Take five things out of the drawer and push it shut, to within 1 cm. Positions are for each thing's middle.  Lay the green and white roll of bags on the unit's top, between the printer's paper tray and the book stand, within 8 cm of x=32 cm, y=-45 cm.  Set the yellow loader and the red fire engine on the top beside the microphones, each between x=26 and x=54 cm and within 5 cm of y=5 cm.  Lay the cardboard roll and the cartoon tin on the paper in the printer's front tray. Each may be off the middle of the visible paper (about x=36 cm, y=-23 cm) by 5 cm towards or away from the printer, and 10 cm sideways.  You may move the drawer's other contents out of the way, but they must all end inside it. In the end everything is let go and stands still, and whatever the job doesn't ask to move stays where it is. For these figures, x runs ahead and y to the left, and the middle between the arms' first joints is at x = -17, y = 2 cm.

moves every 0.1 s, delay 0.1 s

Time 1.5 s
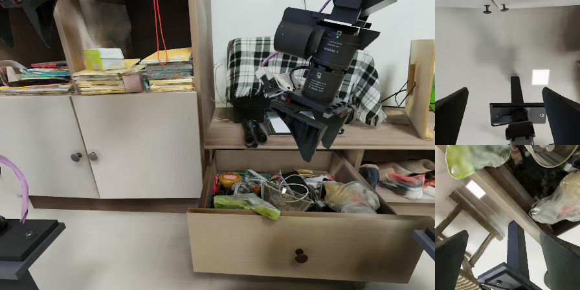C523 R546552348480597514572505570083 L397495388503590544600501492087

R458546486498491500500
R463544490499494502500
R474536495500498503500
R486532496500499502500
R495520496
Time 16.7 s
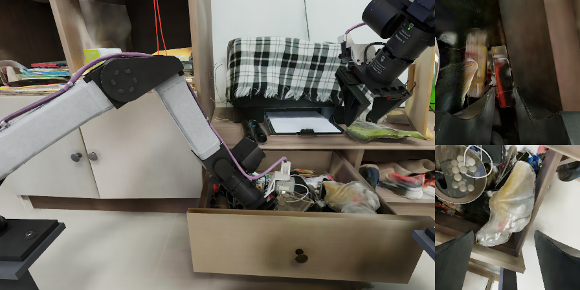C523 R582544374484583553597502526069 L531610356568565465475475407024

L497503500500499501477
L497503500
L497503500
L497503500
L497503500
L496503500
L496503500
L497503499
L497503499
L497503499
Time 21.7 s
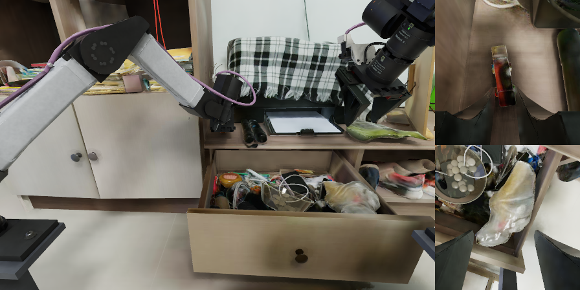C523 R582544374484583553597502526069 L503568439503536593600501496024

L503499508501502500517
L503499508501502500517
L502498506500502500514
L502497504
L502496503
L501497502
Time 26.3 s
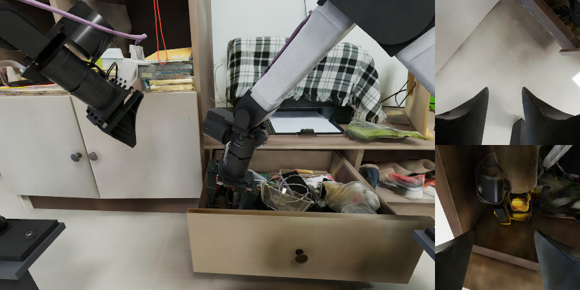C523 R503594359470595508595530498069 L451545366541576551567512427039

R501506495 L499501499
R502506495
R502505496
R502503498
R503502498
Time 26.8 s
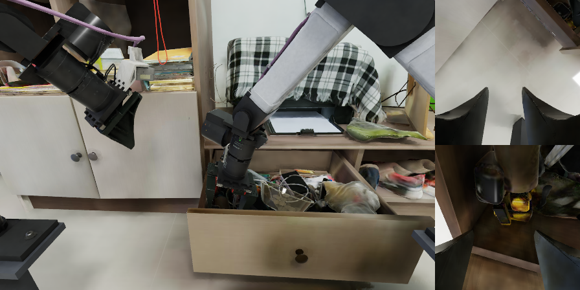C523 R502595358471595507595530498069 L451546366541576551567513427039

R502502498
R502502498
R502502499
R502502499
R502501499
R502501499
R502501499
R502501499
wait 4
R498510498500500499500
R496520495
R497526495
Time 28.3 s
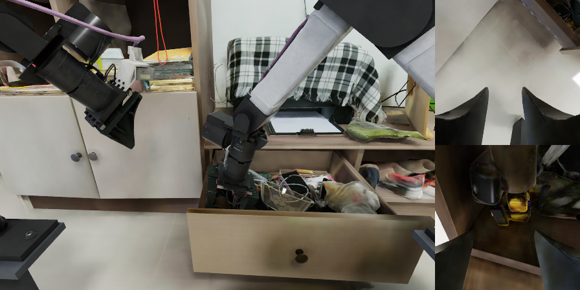C523 R503597357471595507596529498069 L451546366541576551567513427039

R498525497
R498518500
R498514501
R497510501
R496507501
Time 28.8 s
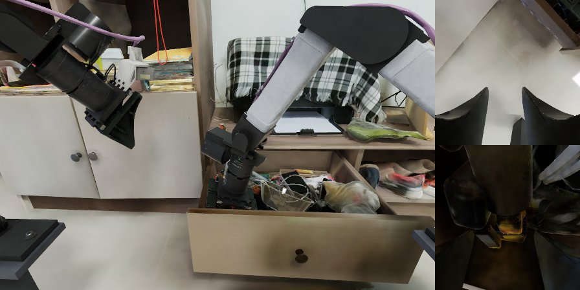C523 R503606356472596507596528496069 L451546366541576551567513427039

R496503501
R495501501
R495500501501499502460
R495500501501499502460
R497500500500499501460
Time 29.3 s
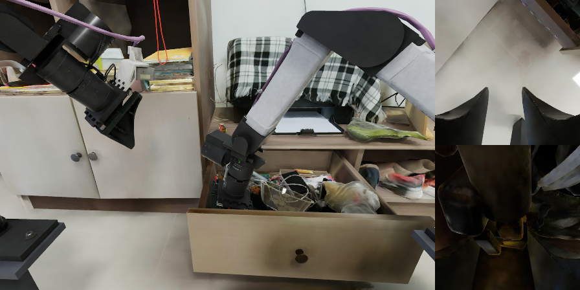C523 R502607356471596507596529496051 L451546366541576551567513427039

R499500500500499500460
R499500501500499500460
R499500501500499500460
hold
hold
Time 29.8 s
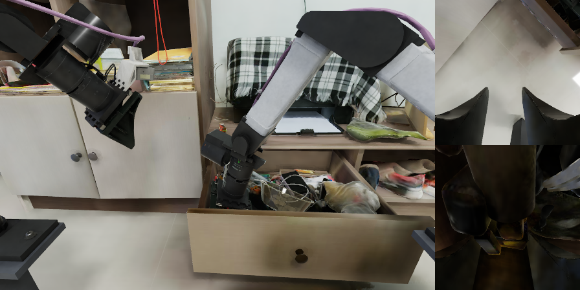C523 R502607356471595506595530497051 L451546366541576551567513427039

hold
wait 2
R498479504502500502490
R495458508504500505490
R498441512506501504490
R500426516508501504490
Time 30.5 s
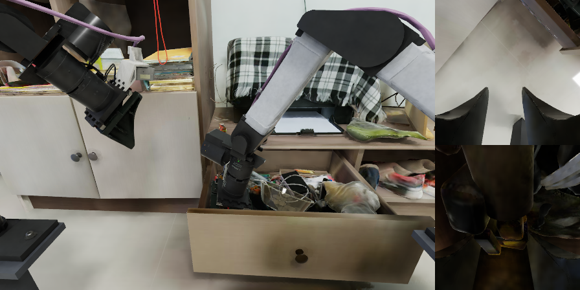C523 R502605356473596506596528497051 L451546366541576551567513427039

R505423521514502501490
R512429525521503497490
R517433531530504492490
R520433535537504490490
R516431541542505489490
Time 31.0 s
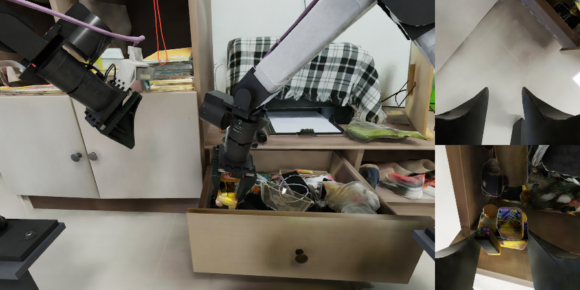C523 R505583362478595523597523501051 L451546366541576551567513427039

R515428549544506489490
R515433560545508488490
R513435569546509488490
R509436573546509489490
R509440572544509488490
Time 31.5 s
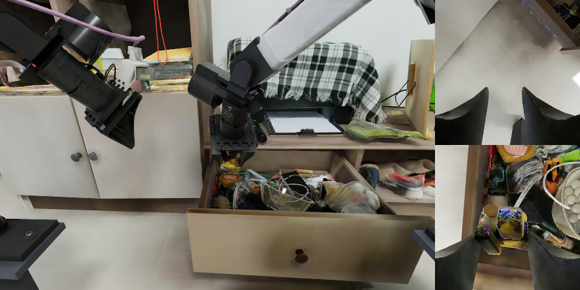C523 R508567379492575565600506506051 L451546366541576551567513427039

R514460569539509486490
R519481564533509484490
R520496562527507485490
R517501560523506488490
R515505556520505492490
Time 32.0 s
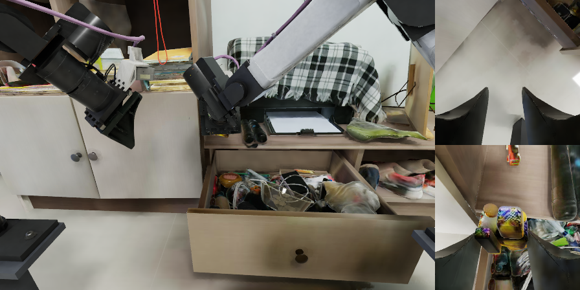C523 R503557406497536593600502503051 L451546366541576551567513427039

R511508554517505496490
R510511548512505497490
R509511543508505498490
R508506529505504500490
R505501519504502501490
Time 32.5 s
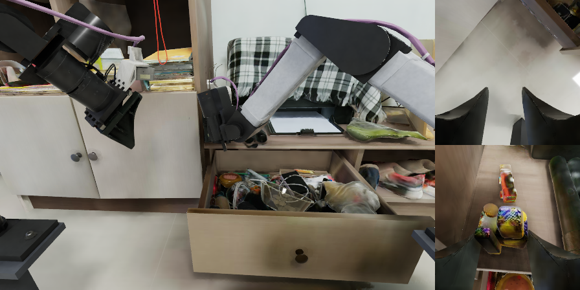C523 R504566425501518598600499499051 L451546366541576551567513427039

R504500510
R504501507
R505501506
R505501506
R505501506
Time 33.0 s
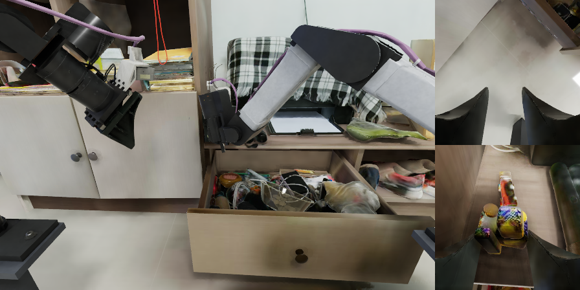C523 R504567427501516599600499499051 L451546366541576551567513427039

R505501506
R506501505500501502514
R506501505500501502514
R505501505500501502512
R504499503
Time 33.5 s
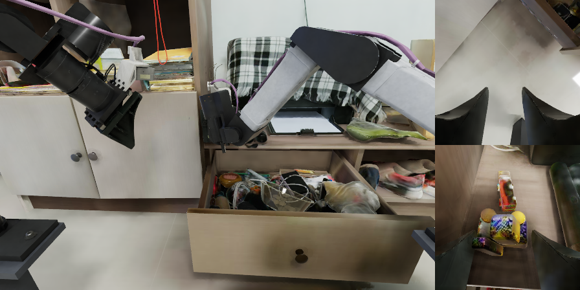C523 R504568428501516599600498499063 L451546366541576551567513427039

R501496501
R500496500
R500497499
R500497499
R500497499
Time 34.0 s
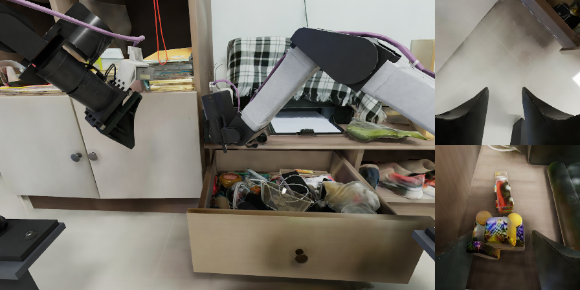C523 R505568429502516599600500498063 L451546366541576551567513427039

R500497499
R500498499
R500497499
R500497500
R500497500
R500496500
R500497500
R500496500
R499496500
R499496500
R495474490502501506500
R491453479504501511500
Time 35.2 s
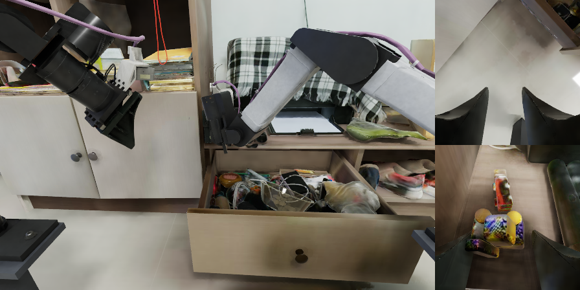C523 R506568428502516599600500498063 L451546366541576551567513427039

R486450467498498514500
R479454458492495514500
R483487453480493511500
R490519452470491507500
R495537449463489507500
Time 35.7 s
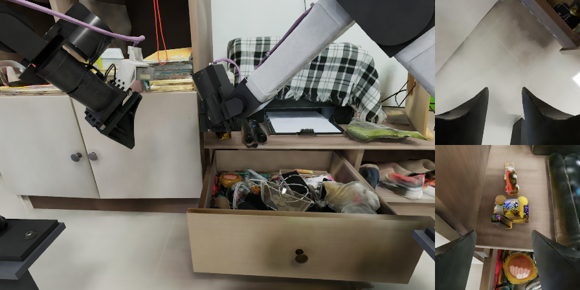C523 R503559413497532595600504502063 L451546366541576551567513427039

R494539446460489509500
R491537444460489512500
R488535446460490514500
R492539449460492513493
R496544452461494511493
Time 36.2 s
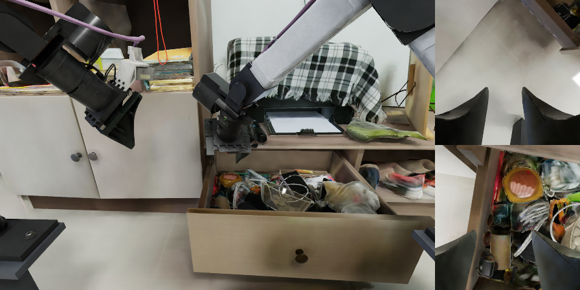C523 R505577391485576563599510511062 L451546366541576551567513427039

R497548461467496508495
R499555465471496504500
R501556473479497501500
R499548483486498501500
R498529492492499501500
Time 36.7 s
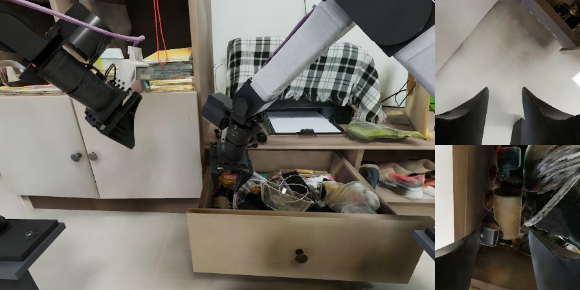C523 R504591378475591533597523510056 L451546366541576551567513427039

R500519496495500500500
R502515498497501499500
R503514499497501498500
R503514499498500498500
R503514500
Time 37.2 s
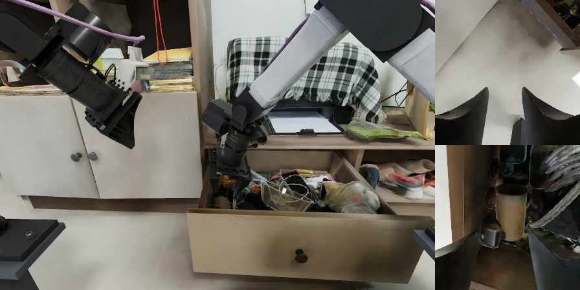C523 R503594377473592529596525510056 L451546366541576551567513427039

R502512500
R500506501
R498499503
R497496503
R498497502
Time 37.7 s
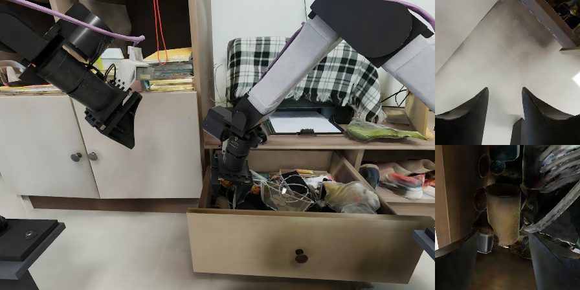C523 R504598376475593527597523509056 L451546366541576551567513427039

hold
hold
R496508501500497500500
R493516501499494499500
R494523500499494499500
R499526498499496499500
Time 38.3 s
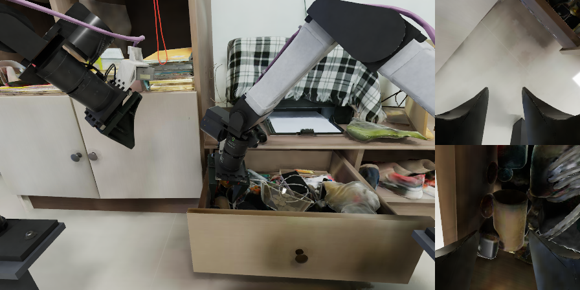C523 R502599378474593527596524511056 L451546366541576551567513427039

R500522497
R499517498
R499512499
R499508500
R499505499
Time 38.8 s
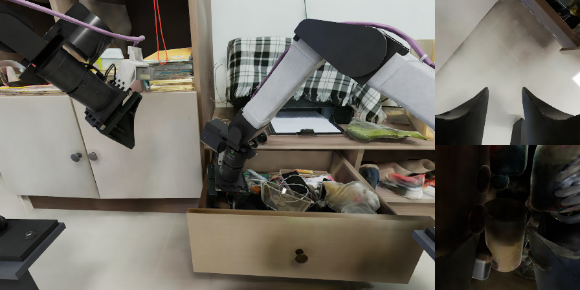C523 R502607377474593526596524512056 L451546366541576551567513427039

R499503499
R500503499501499500494
R500503498501499500494
R501504497500499499488
R502504497500499499488
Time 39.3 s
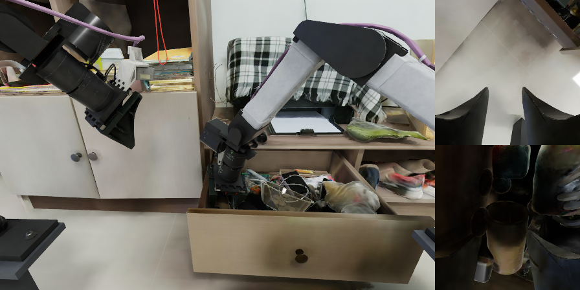C523 R502607378473593527596524513050 L451546366541576551567513427039

R500503497500499500488
R499503497500499500488
R499503497500499500494
R499503498500499501494
R499503498500500501494
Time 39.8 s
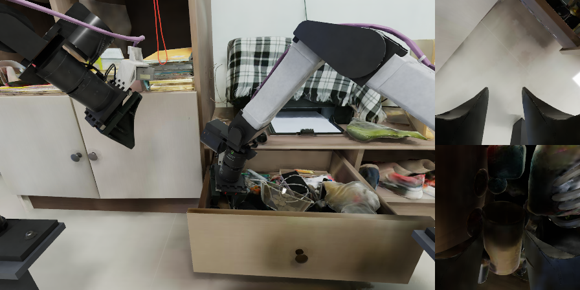C523 R502607378474593527596523513044 L451546366541576551567513427039

R500503498499499500504
R500503498
R499502497
R499502497
R499502498
R499503498
R499502497
R499503497
R499502498
R499502498
R499502497
R499502497
R498479501502499503500
R497456505503500505500
R502440501503498504500
R507425498504497504500
R516422501506493501500
R529430501505489497500
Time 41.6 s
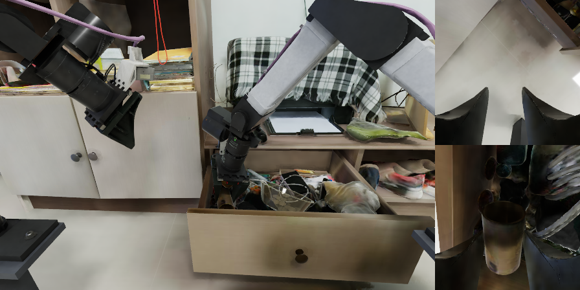C523 R504595377472592527596524515043 L451546366541576551567513427039

R547437508505483491500
R558438515506478488500
R563436521509473486500
R564434524510470486500
R565442527512466486500
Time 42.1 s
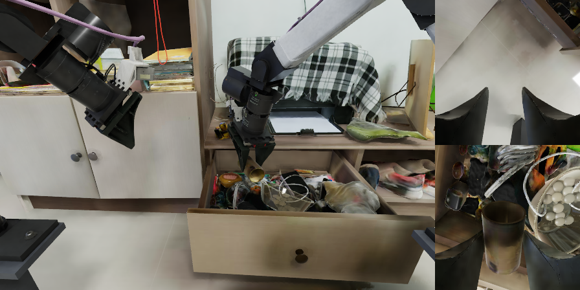C523 R524573381480595524593510536043 L451546366541576551567513427039

R567449532513463485500
R568457538515459485500
R569463540516456485500
R567467543516454485500
R563469545517453486500
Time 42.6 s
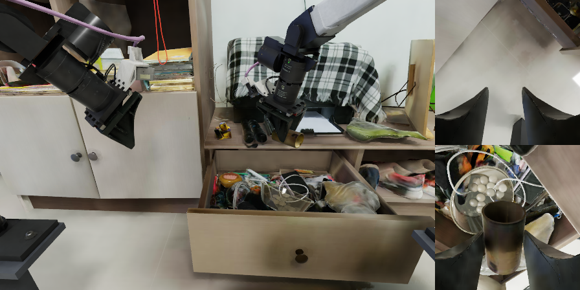C523 R550559396484594529569489572043 L451546366541576551567513427039

R556473550517455489500
R552477551516457490500
R547487549512464492500
R541495548510469494500
R533505547507476497500
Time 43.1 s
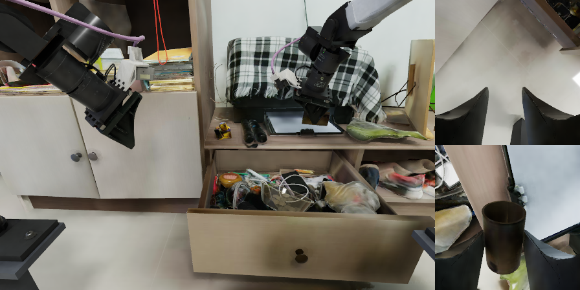C523 R575554418481591538529468590043 L451546366541576551567513427039

R530514543504482498500
R520517536503488500500
R512516531504492501500
R502512520503494501500
R498508512502496501500
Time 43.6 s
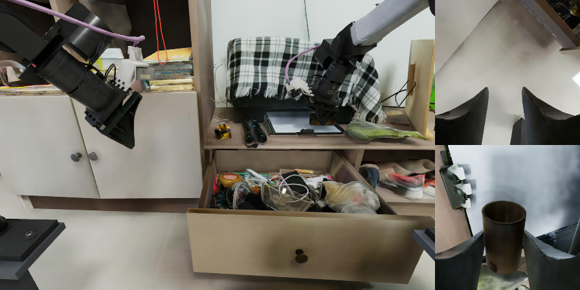C523 R586563435478589539514463592043 L451546366541576551567513427039

R497503506501497502500
R498499505501498502500
R498499502
R499499502
hold
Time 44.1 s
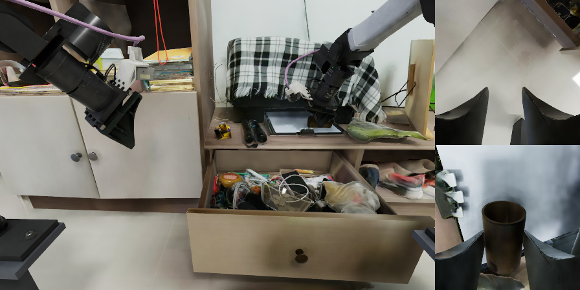C523 R586565437477589540511462592043 L451546366541576551567513427039

hold
R499499501500499502517
R500499500500499501516
R500499500500500501511
hold
hold
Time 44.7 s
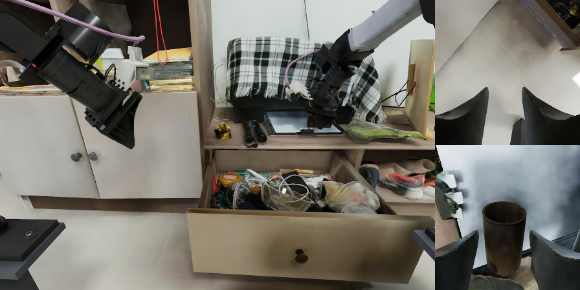C523 R586565437475588539511462592058 L451546366541576551567513427039

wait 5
R499475502506500501500
R498450503511501502500
R493438494509505503500
R488430483506510504500
R471457463499518507508
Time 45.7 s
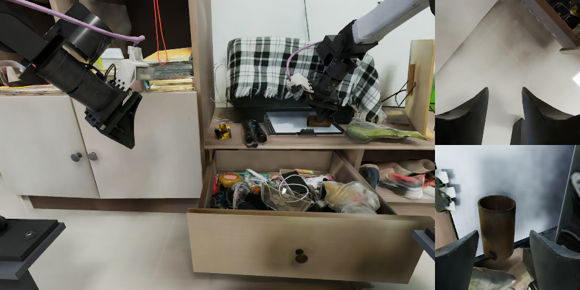C523 R586556437474586544514458590058 L451546366541576551567513427039

R454485451495524509508
R444503438491529512513
R445508435491534514509
R450507443495540516511
R452505451500543518506
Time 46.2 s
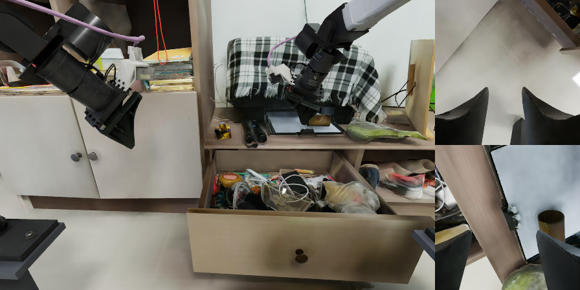C523 R564554418475586543541469586076 L451546366541576551567513427039

R451512457505545520506
R451519459508546521500
R450524461510546523500
R451526464511546525500
R457534474509540521500
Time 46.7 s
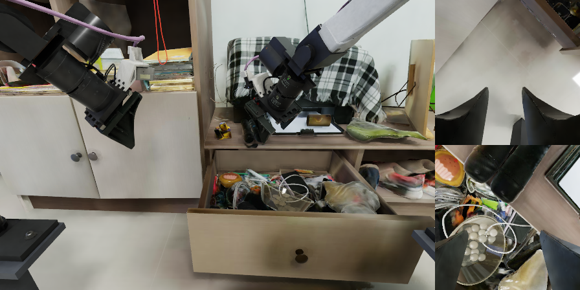C523 R537561403475573563582481554082 L451546366541576551567513427039

R465548481507533516500
R474560494505525509500
R478560504505519506500
R478552515506513504500
R474541521508509505500
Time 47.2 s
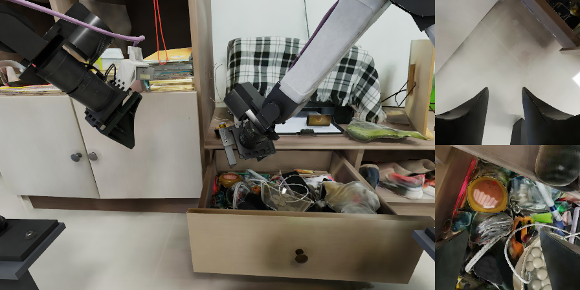C523 R518583399482564575596495527082 L451546366541576551567513427039

R479528520507507504500
R487521515505505502500
R494509508504504500500
R498502504504503500500
R501498502503503499500
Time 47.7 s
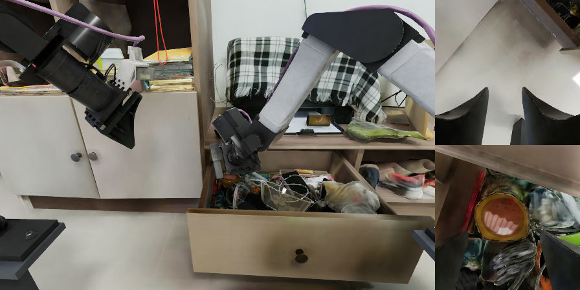C523 R511594406482560578597500523082 L451546366541576551567513427039

R502498501503503499500
R503499500502503498500
R503500499502503498500
R503500499502503498500
R501501498
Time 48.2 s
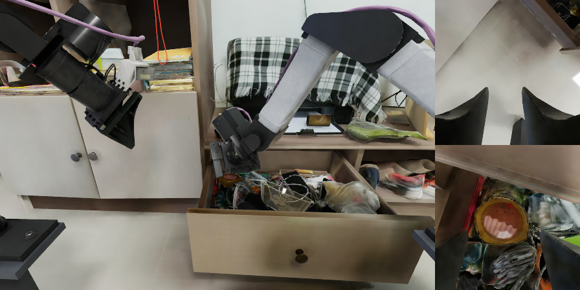C523 R511594406483558580598499521082 L451546366541576551567513427039

R500501498
R499501498
hold
hold
hold
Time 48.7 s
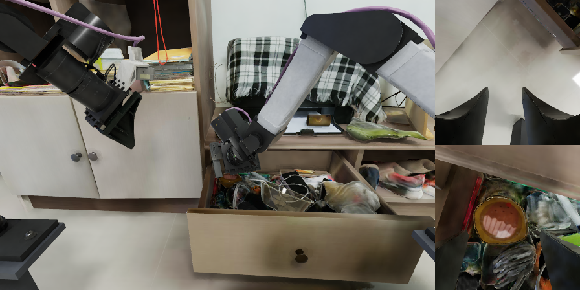C523 R511594406485557581598498519082 L451546366541576551567513427039

hold
R498510504
R495519508
R496524508
R499524508
R498517508
R497512508
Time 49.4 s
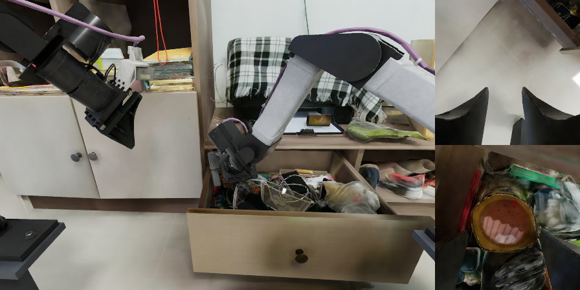C523 R510602407486558580598497519082 L451546366541576551567513427039

R498507506
R499504505
R500501505
R500499505
R500499505500499502460
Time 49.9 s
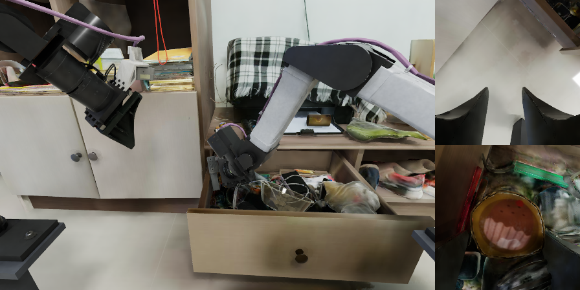C523 R509606408486558580598497519082 L451546366541576551567513427039

R500499505500499502460
R497498504500498503460
R495498502499497503460
R495498502499497503460
R495498502499497503460
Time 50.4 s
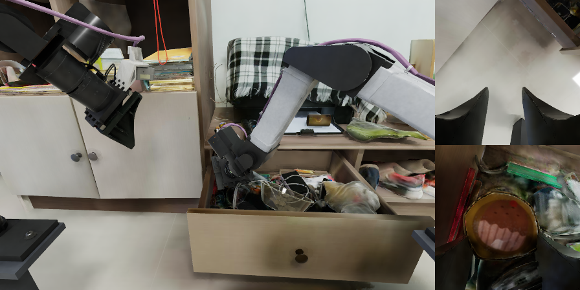C523 R511606409488557581598495518064 L451546366541576551567513427039

R495498502499497503490
R495499502499497503490
R495498502499497503490
R495498502499498503490
R495499502499497503490
R495498502499497503490
R495499502499497503490
R495499502499498503490
R495498502499498503490
R495498502499497503490
R495498502499497503490
R495499502499497503490
R495499502499497503490
R493475499501498505490
R491451497502498507490
R494439489502498507490
R497429484503499506490
R505433475504500504490
R516445465
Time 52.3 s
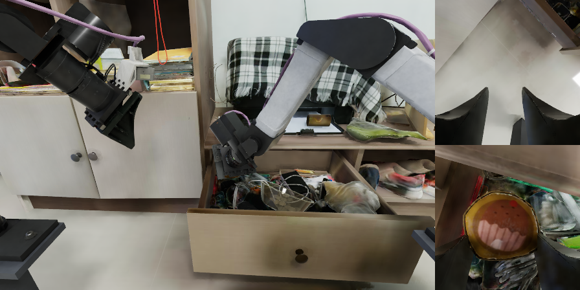C523 R510593406484556581598499520063 L451546366541576551567513427039

R533446470502504500490
R545439481503508500490
R551429492504510502490
R556424498506511503490
R561433504505511501490
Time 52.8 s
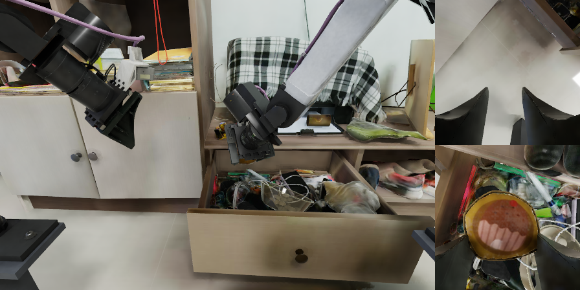C523 R522573394486557581598499518063 L451546366541576551567513427039

R563445505503510498490
R559461515502508497490 L520513486503501505493
R555470524502506497490 L541527473505502511493
R550480541502504498490 L550537466506502514488
R546486552503503499490 L546535471508498514492
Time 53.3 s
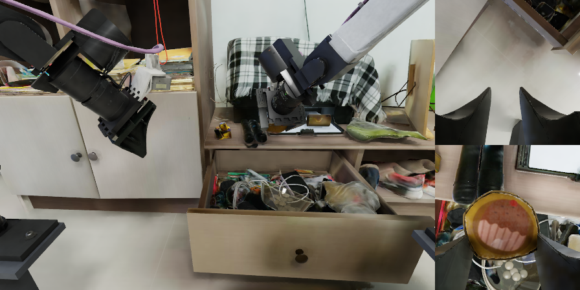C523 R543556402496554584600500505063 L461552358541578548559518421031

R542493557503502499490 L551522478511497508488
R538503555502501498490 L557517479512498505492
R533516549499500496490 L557519477511499506488
R528519547499499497490 L557522476511501506492
R518517543501498499490 L554524478511501507492
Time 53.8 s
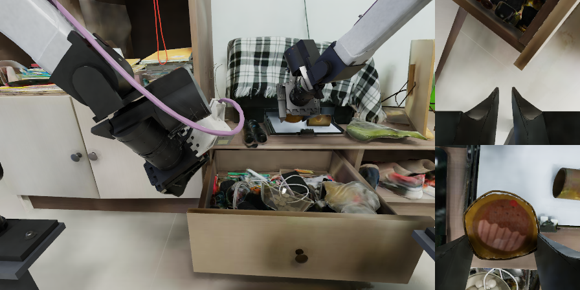C523 R561558425503552585600499497063 L483565344531579553547535419013

R512515539502498500490 L550527479511502509500
R506513524 L546532487512502510492
R502510513 L544536494513502509500
R501504505502499499490 L538540503513501507500
R501499505 L533542508513501507500
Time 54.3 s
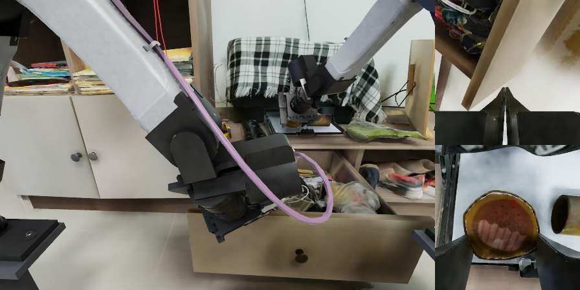C523 R565566436503552586600500497063 L504580335525576560537550421000

R502499503 L526533511510501504500
R503500501 L523525512508500501500
R503499501 L515511510506500499500
R503498501 L509504507504500499500
R503498501500500499524 L502502507504499501500
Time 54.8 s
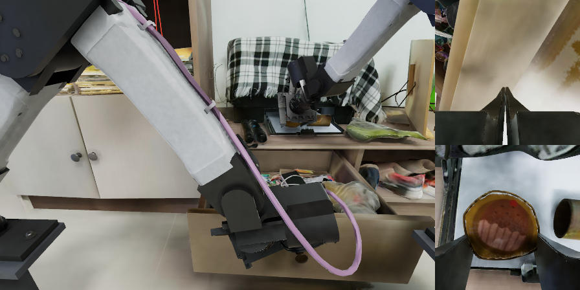C523 R565566437502551586600500497063 L513591336524572565534556424000

R503498501500500499524 L502502506504499501500
R503498501500500500521 L502502506503499501500
R502498501 L500504506503499501500
R502498501 L498504505503499502500
L498503505
